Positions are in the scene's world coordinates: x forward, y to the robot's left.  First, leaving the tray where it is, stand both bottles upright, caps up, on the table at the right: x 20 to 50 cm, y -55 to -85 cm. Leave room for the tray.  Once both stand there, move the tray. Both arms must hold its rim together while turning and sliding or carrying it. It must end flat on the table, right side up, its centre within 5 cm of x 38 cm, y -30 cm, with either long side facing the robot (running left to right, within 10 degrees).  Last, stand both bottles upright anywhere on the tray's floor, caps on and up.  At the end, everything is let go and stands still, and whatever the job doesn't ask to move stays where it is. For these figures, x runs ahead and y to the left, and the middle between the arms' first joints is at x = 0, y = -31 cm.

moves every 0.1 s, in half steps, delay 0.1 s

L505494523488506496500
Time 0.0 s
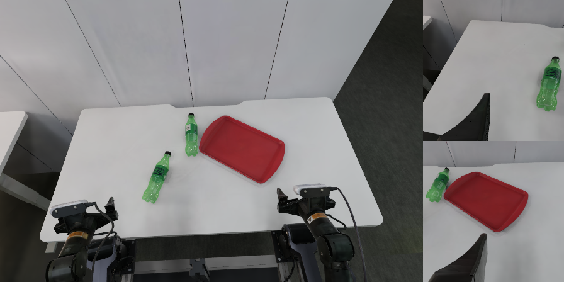C557 R561682319489555583599505510100 L404680309480553583597500524099

L509486546475514494500
L515482569466520493500
L519480584467522491500
L515486562482516495500
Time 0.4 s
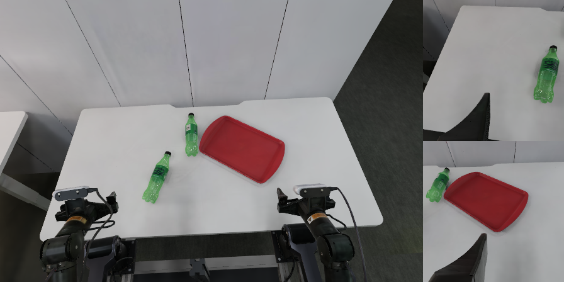C557 R561682319489555583599505510100 L405680315487567573599501517099

L519494563483514496500
L524502571479516495500
L520502565481512496500
L519508567480510498500
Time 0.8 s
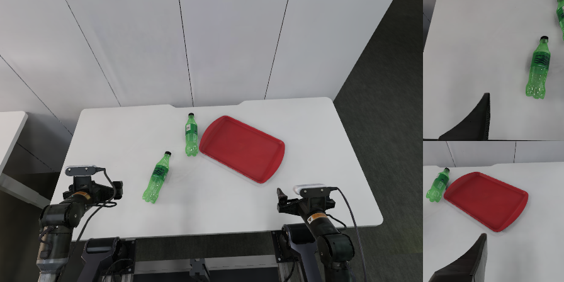C557 R561682319489555583599505510100 L408680325496577564600500507099

L528516571480512498500
L528518571480512498500
L531526571480510498500
L532532569478512499500
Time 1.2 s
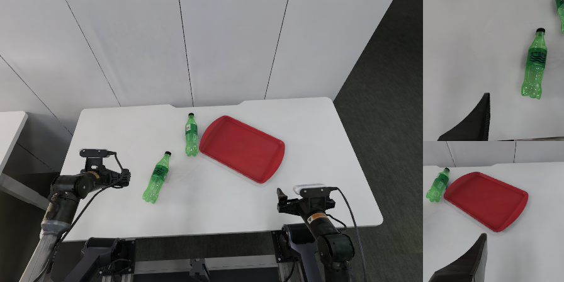C557 R561682319489555583599505510100 L412684335501586552600499500099

L536538567480512501500
L538544564481512499500
L539550562480510501500
L540548558483510500500
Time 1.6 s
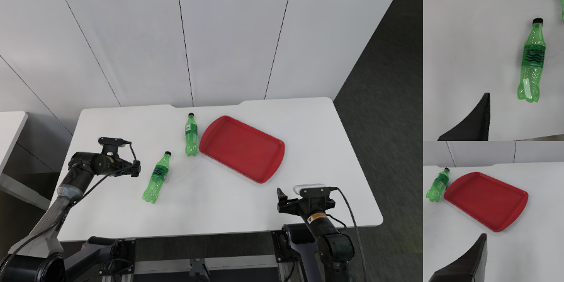C557 R561682319489555583599505510100 L418692345503592538600500492099

L541552553483510500500
L541558549483510500500
L541560546483510503500
L543562540483508503500
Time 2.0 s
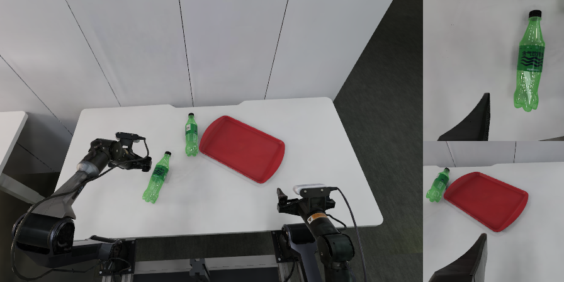C557 R561682319489555583599505510100 L425704353504597524599500485099

L543564536484508501500
L540562530484506501500
L529542525492504501500
L523534519494504501500
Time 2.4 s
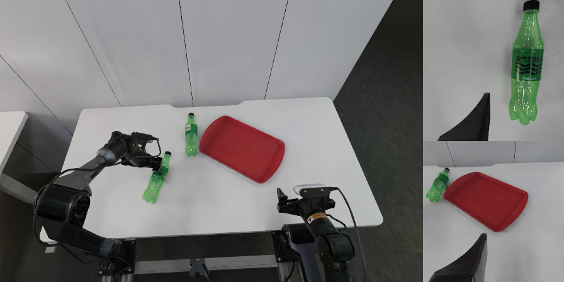C557 R561682319489555583599505510100 L430714356503599515598500481099

L523532516494504501500
L521532515494502501500
L518528513496502499500
L516522512497502500500
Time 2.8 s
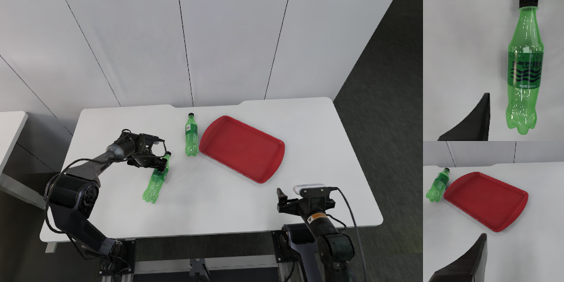C557 R561682319489555583599505510100 L433719358502599510598500478099

L515518510
L515516510498502499500
L512514511
L512514511497500500500
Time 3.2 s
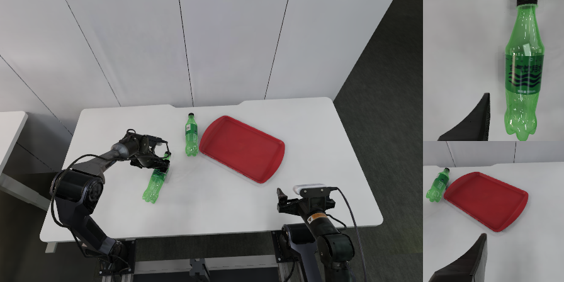C557 R561682319489555583599505510100 L434723358502600508597500477099

L513512509
L511508508
L508504506
L505500506
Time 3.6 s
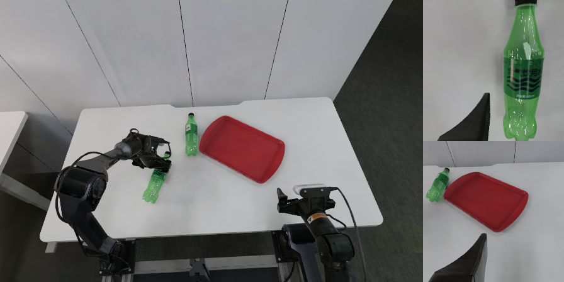C557 R561682319489555583599505510100 L435725359501600506597500476099

L505500506
L505500506
L505500506
L505500506
L505500506
L504498505
L502498504
hold
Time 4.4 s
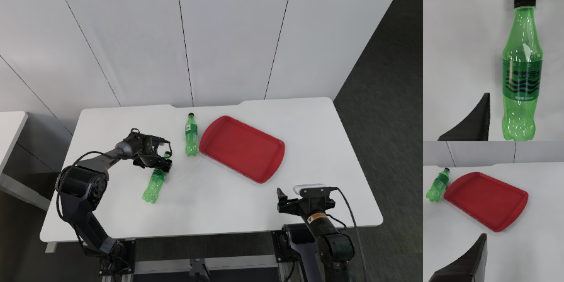C557 R561682319489555583599505510100 L436725359502600507597500477099

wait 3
L500530503
L503560507
L503568507
L502572501
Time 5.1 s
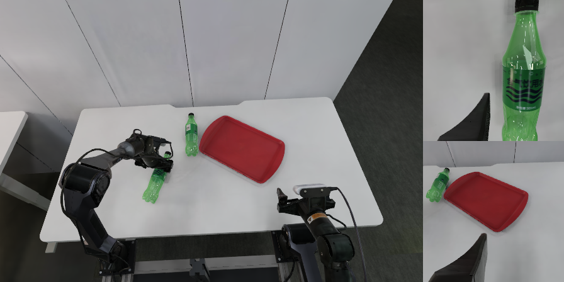C557 R561682319489555583599505510100 L437731361502600507597500477099

L500570500
L498562499
L500550497
L498536496
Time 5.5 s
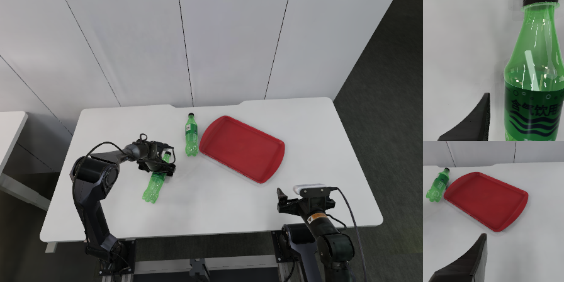C557 R561682319489555583599505510100 L437740362502600507597500477099

L498528496
L497518493497500500460
L496510492497500500460
L496506492497500500460
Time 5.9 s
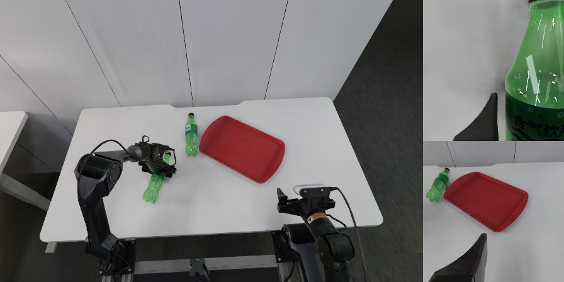C557 R561682319489555583599505510100 L437744362502600507597500477074

L496504492498500499460
L496504492498500499460
L496504492499500502460
L496504492499500502460
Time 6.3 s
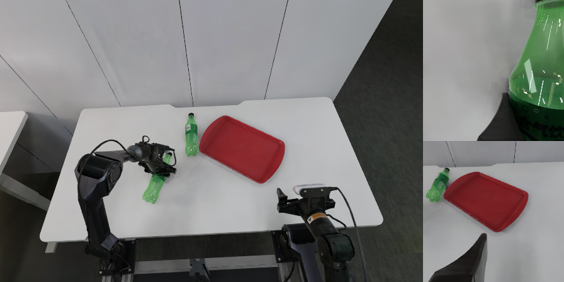C557 R561682319489555583599505510100 L437744362502600507597500477060

L500482490
L505460489
L508436486
L510418485
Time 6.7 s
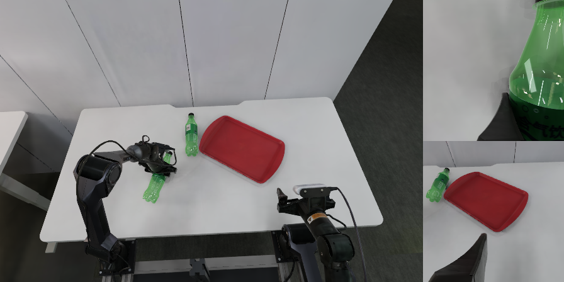C557 R561682319489555583599505510100 L438742362502600508597500477060

L507440490
L502466494
L496486492
L496492495
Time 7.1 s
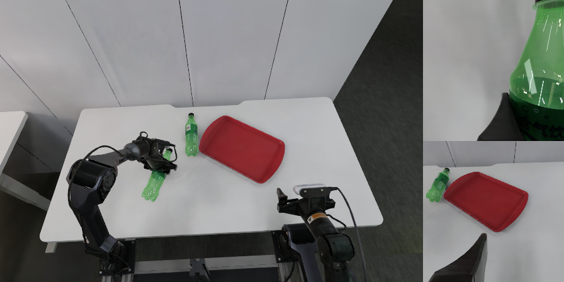C557 R561682319489555583599505510100 L440734361502600507597500477060

L495492497
L497490498
L497490498
L497492498
L497492498
L497492498
L497492498
L497492498
L497492498
L498494496
hold
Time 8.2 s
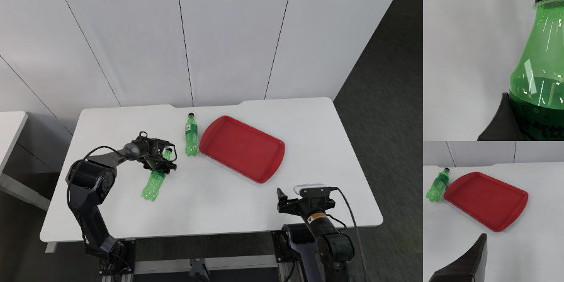C557 R561682319489555583599505510100 L439733361502600507597500477060

hold
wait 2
L526502487
L555504478
L572506470501502498490
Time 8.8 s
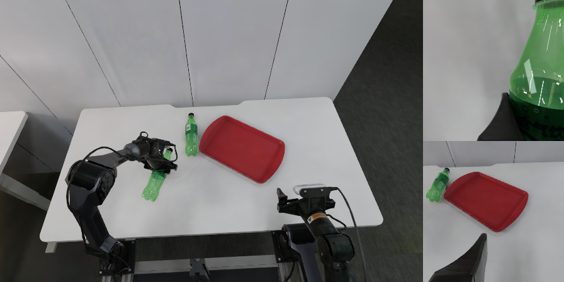C557 R561682319489555583599505510100 L442732360502600508597500477060

L577506467
L577508467
L575510467
L576510468500502500490
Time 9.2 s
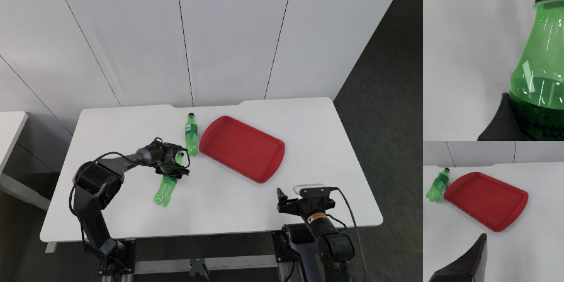C557 R561682319489555583599505510100 L454732354502600508597500475060

L580510470
L578508472
L578512472501500498490
L577514471
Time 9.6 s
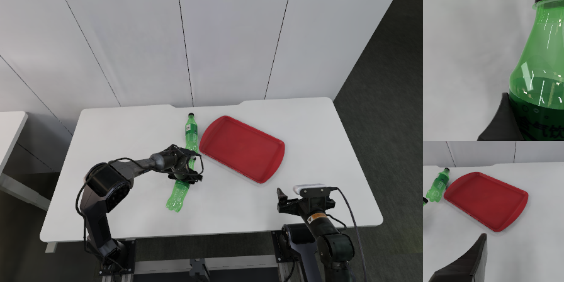C557 R561682319489555583599505510100 L469733349503600509597500474060

L574514471500502500490
L550512481
L536520487
L527530490
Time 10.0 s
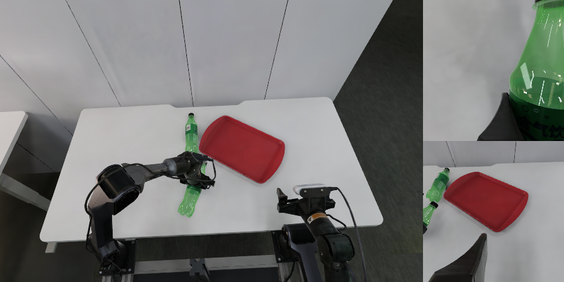C557 R561682319489555583599505510100 L479734345504599510596499473060

L527534490
L523530492
L521522498
L516520502
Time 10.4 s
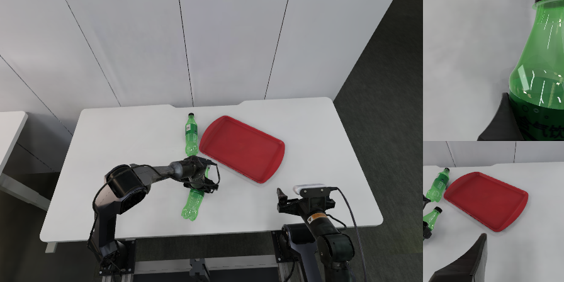C557 R561682319489555583599505510100 L481739342501600508596501473060

L512522504
L509524504
L507524505
L506524502
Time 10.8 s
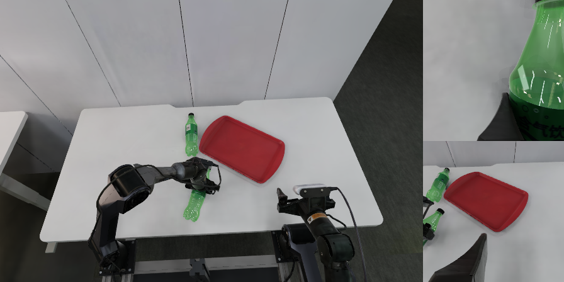C557 R561682319489555583599505510100 L483741342502600508596501473060

L506520502
L504516501
L503512500
L503510500
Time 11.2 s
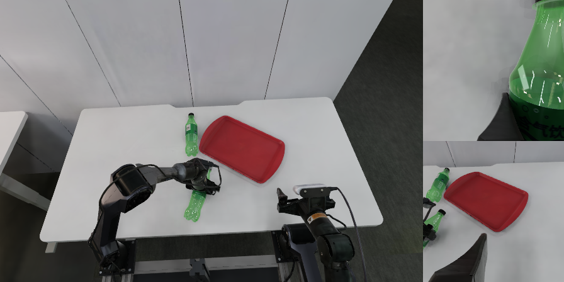C557 R561682319489555583599505510100 L483743343502600509596500473060

L502510501
L502510501
L502510501
L500510500
L502510501
L502508501
L500508500
L502508501
L503510500
L500508500
R484504506489490505500 L502508501501502498527
R466508510479480509500 L502508501501502498527
R456512513469476513500 L500480497501500498521
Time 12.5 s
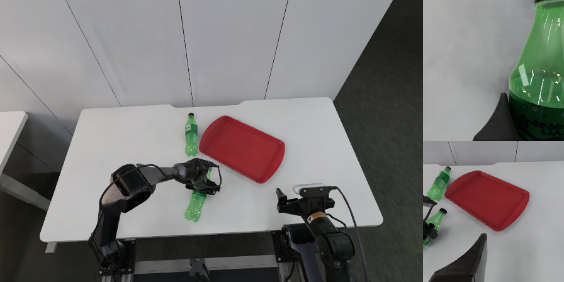C557 R560683319486557581599506513100 L483743343502600509596500473073

R452510515466478513500 L496450495
R466504510474486509500 L496450492
R466504510475488507500 L489446505502498501500
R463504511474490506500 L488440521504496498500
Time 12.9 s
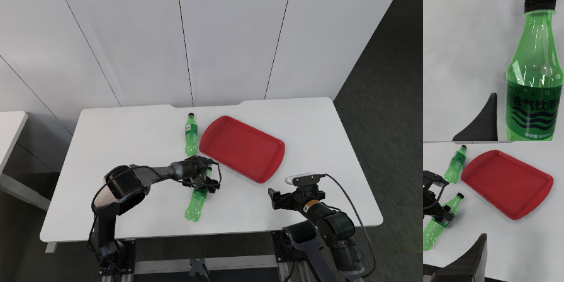C557 R553685321474569568596514523100 L483736343503599510596499474085

R463506511474490506500 L486436530505494496500
R463506511473490503500 L480448552506490495500
R463508511472490502500 L475464570507486493500
R460508511470490501500 L472474581510484492500
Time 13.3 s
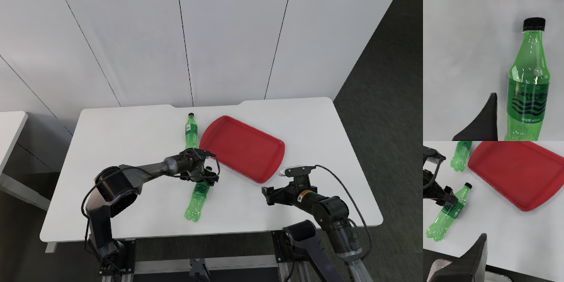C557 R548686322469578555595520526100 L481727348505599513598498478085

R458510512470494501500 L473480586510486492500
R460512516471498496500 L477486589510486492500
R463514518472498495500 L477494592511488495500
R477508515482500497500 L483504562507492497500
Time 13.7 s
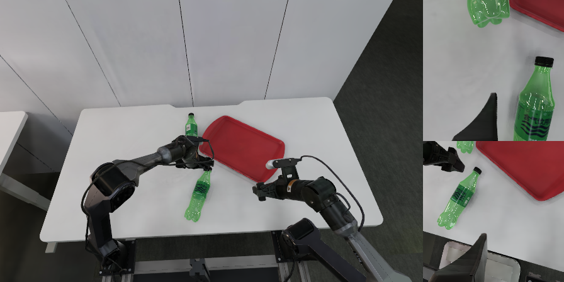C557 R540689324466586538593525526100 L478722362508598519599495487085

R472508515482500497500 L485506563507492497500
R462512515478500497500 L484508574508492496500
R453514518471502496500 L484506589511490495500
R466510513480502498500 L484506567508492496500
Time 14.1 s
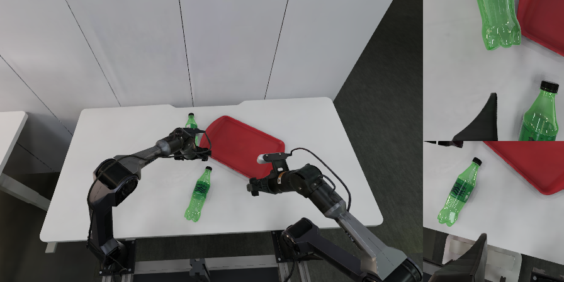C557 R536691326469591527594525523100 L475722372508597523600493493085

R462512512480504498500 L486508568510492497500
R456518513476506495500 L485510577511492495500
R446522518472508495500 L485512590512492496500
R462514512481506496500 L486510568510494497500
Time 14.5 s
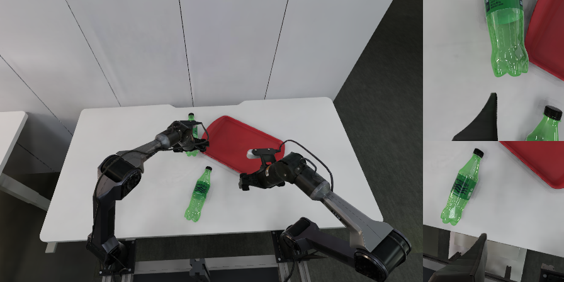C557 R530694329472595516595525518100 L473723383509596528600491499085

R456518513481508496500 L486510568510494497500
R450524516477510494500 L485512577511494495500
R439528521476512493500 L483514591513494495500
R456520513482508495500 L484512567510496497500
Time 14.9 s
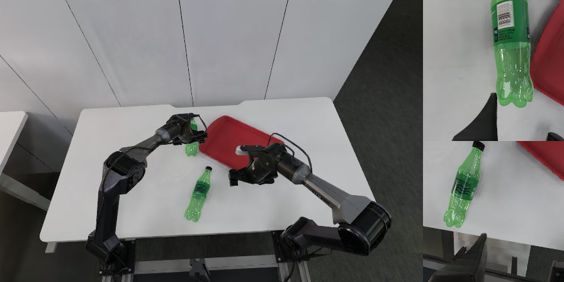C557 R522698331477597505597523511100 L471724395509594533599489503085

R454522514482510495500 L484512567511494495500
R444530517480514493500 L486512576512494496500
R433538522477518491500 L485514590515494496500
R452526513483514496500 L486512566512496496500
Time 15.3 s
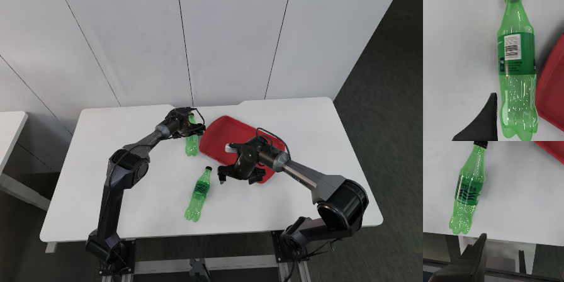C557 R514703335481598497598519503100 L470726406510592538599487506085

R451528514485514494500 L486510537506498499500
R443534518485516494500 L493506517
R433542522483520493500 L496504512
R431548522483522493500 L497506508
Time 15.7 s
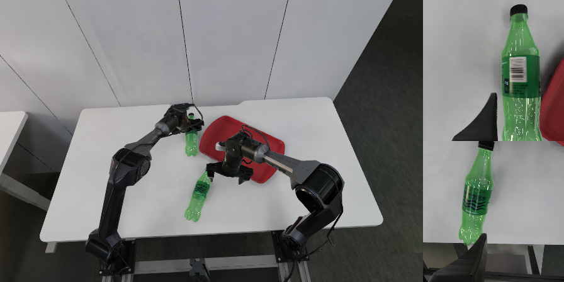C557 R505708338484598490599516493100 L468726412510591541599485508085

R429548521485522494500 L497508505
R435544520485520494500 L497508505
R452532513488516496500 L497508505
R461526510492514497500 L497508505
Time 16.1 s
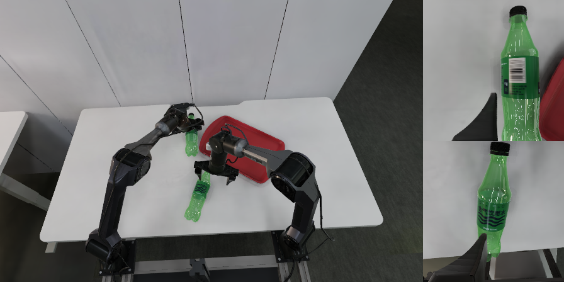C557 R495716342486598484598511481100 L468726412510590542599485508085

R465524507492512497500 L497508505
R468522507492510497500 L497508505
R471520506494508498500 L497506505
R478516504494508498500 L498502503
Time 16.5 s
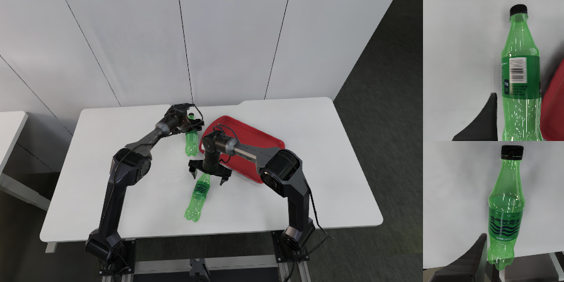C557 R489721345486597482596509474100 L468727412510591541599486508085

R480514501494506498500
R483512500494506498500
R484512498495506497500
R484512498495506497500
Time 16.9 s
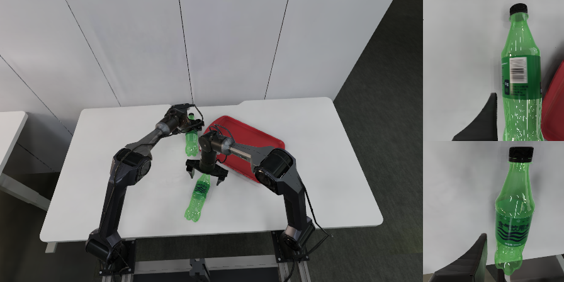C557 R486723346486597481595508471100 L468727412510591541599486507085

R486510500497504498500
R491506499
R495504497
R496502495
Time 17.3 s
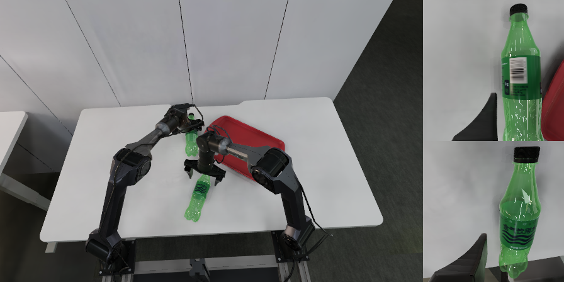C557 R485724346486597481595507469100 L468727412510591541599486507085

R498502496
R498502496
R497502498
R497502498
R498502496
R498500496
R498500496
R498500496
R498500496
R498500496
R494530488493500495500 L501524516
R489558480490498493500 L504550530
R488564479490496493500 L504556532
R488564482493496495500 L504560530
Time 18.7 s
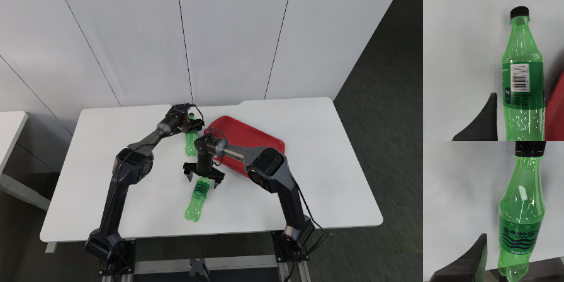C557 R484730344490597477595502470100 L468731415510590542599486507085

R488564486 L506556529498502499500
R488556489499498502500 L509546526
R494548488 L506540519
R498536489498498499500 L505530511
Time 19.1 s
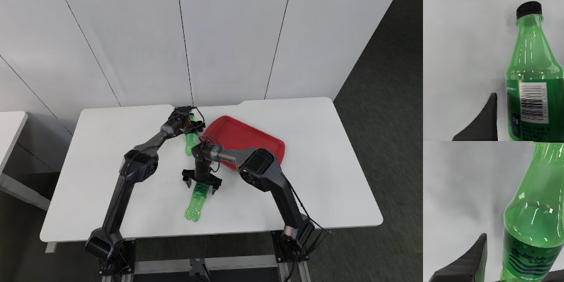C557 R482740341491596475595501470100 L469741420510590542599486506085

R499530492 L504524505
R499520494500498500460 L503514502498500499460
R500512497500500500460 L501508498498500499460
R501506498500500500460 L502504497498498499460
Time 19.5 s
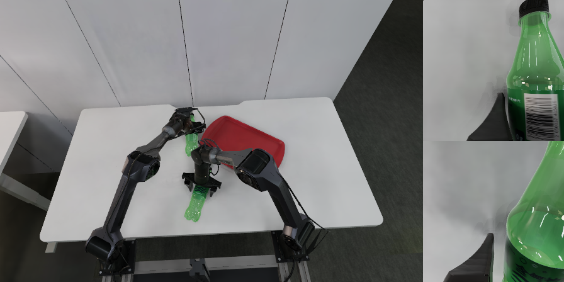C557 R482743341492596474596500470076 L469744421510590542599486505066

R502504497500500500460 L501502498498498499460
R501504498500500500460 L502502497498498499460
R502504497500500500460 L502502497498500499460
R502504497500498500460 L502504497
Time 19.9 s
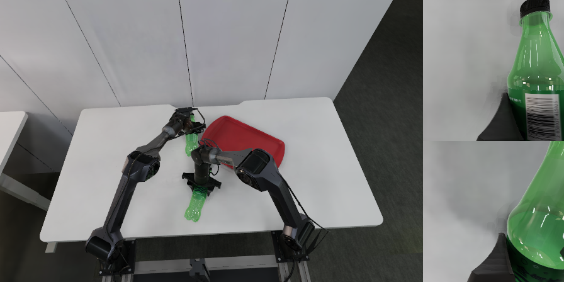C557 R482743341492596474596500470061 L469744421510590542599486505060

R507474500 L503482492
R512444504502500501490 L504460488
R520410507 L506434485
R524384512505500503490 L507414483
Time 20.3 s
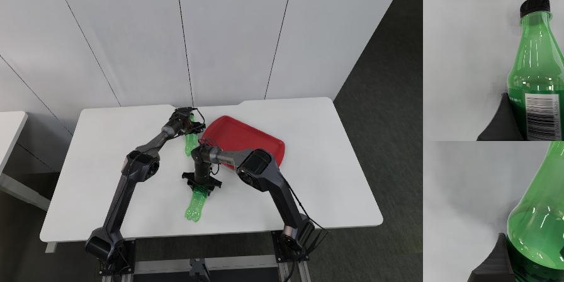C557 R482740340492596474596500471061 L469742421510590542599486506060

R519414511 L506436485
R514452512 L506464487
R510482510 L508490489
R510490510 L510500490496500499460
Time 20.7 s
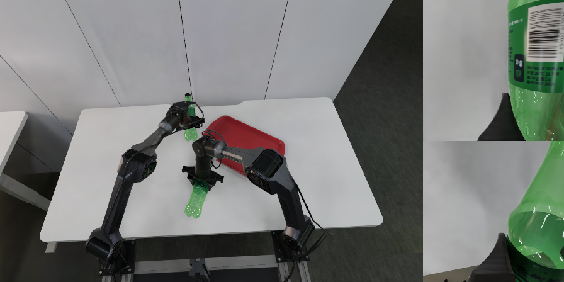C557 R483728340491596474596502471061 L468732420510590543599486506050

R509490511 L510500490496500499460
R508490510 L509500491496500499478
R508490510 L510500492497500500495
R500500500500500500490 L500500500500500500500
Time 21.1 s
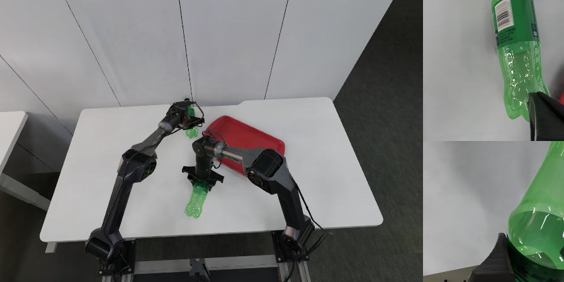C557 R483728340491596474596501471061 L468731420510590542599486506000

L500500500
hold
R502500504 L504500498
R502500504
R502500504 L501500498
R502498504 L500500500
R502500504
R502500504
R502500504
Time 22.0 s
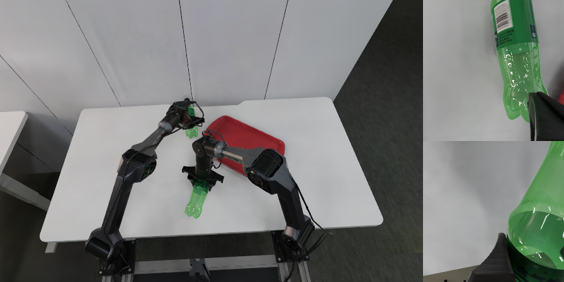C557 R483728340491596474596501471061 L468731420510590543599486506000

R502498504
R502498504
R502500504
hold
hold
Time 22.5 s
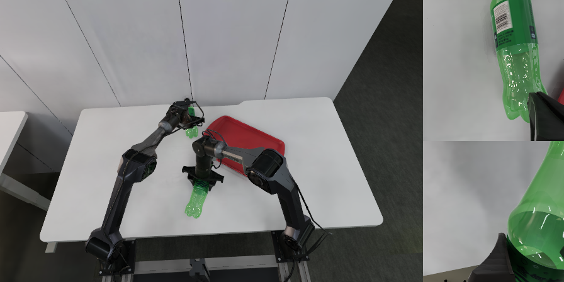C557 R483728340491596474596501471061 L468731420510590543599486506000

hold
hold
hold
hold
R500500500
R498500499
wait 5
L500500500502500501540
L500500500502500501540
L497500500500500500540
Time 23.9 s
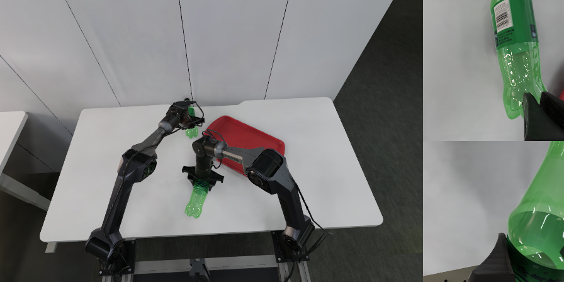C557 R483728340491596474596501471061 L468731420510590542599486506022

L497500500500498500540
L499500502500500500540
L500500500500500500524
L500500500500500500507
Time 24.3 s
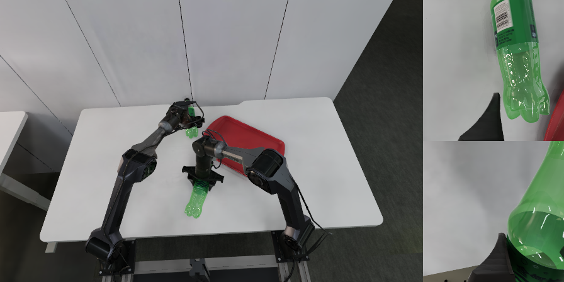C557 R483728340491596474596501471061 L468731420510590542599486506082

hold
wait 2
L499524504509490504500
L499542509515482506500
L500546510518480505500
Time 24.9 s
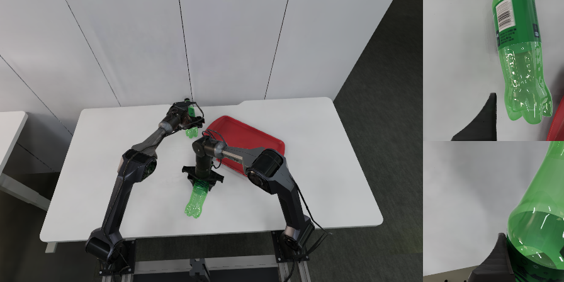C557 R483728340491596474596501471061 L467733420508590544599487508086

L507536515518486503500
L508530516513492502500
L507526517509494501500
L507522515507496500500
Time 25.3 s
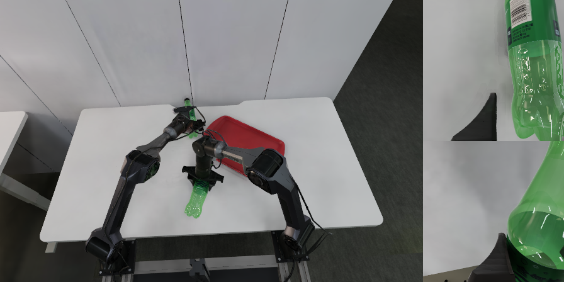C557 R483728340491596474596501471061 L467740422501586551598490515086

L509510511506498499500
L509506511506498499500
L511506512506500499500
L510508514506500499500
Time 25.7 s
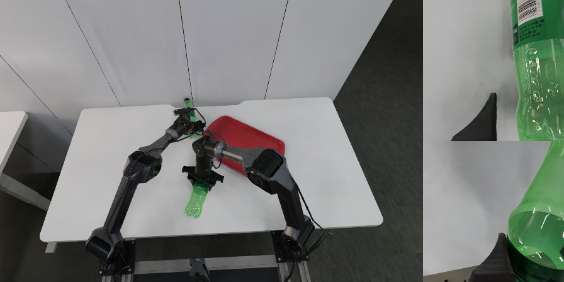C557 R483728340491596474596501471061 L466743424500586552598490517086

L511510512
L508506510506498499500
L507502507
L507498505
